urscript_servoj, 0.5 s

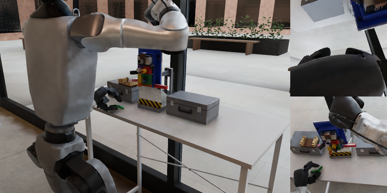R joints -62 -73 34 -17 -46 -16 8, 354 -101 344, 70 -6 -71, 21 97 12, 31, tips -25 67 129, -26 106 126, -56 47 56. L joints -17 22 -51 45 16 -12 75, 301 114 29, 66 -54 -53, 69 14 71, 26, tips 11 61 125, 9 92 130, 44 34 51. Camera -389 -638 381, 72 62 -30, 65 -76 0
servoj([-1.0822, -1.2738, 0.5975, -0.3048, -0.8096, -0.2832, 0.1345]) # right
rq_move(173) # right
set_thumb([-0.025, 0.067, 0.129]) # right
set_index([-0.026, 0.106, 0.126]) # right
set_middle([-0.056, 0.047, 0.056]) # right
servoj([-0.3003, 0.3856, -0.8825, 0.7925, 0.2836, -0.2113, 1.3038]) # left
rq_move(187) # left
set_thumb([0.011, 0.061, 0.125]) # left
set_index([0.009, 0.092, 0.130]) # left
set_middle([0.044, 0.034, 0.051]) # left

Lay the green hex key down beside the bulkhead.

rq_move(158) # right
set_thumb([-0.025, 0.068, 0.129]) # right
servoj([-0.2074, 0.4290, -0.8909, 0.6024, 0.3063, -0.1046, 1.3172]) # left
rq_move(170) # left
set_index([0.009, 0.091, 0.129]) # left
